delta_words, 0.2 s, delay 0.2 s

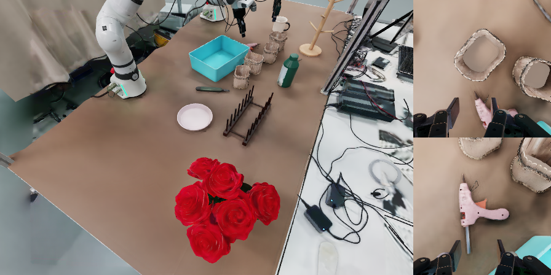R 228 652 1316, 27 96 3, 14 0 -99, 51. L 424 577 1359, 0 100 0, -13 0 -99, 46. Camera 776, -1 81 58, 100 2 0

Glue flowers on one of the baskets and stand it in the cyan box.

R right 6 down 9 away 15 ccw 1 tipright 1 open 1 L right 5 up 5 away 2 cw 1 open 1
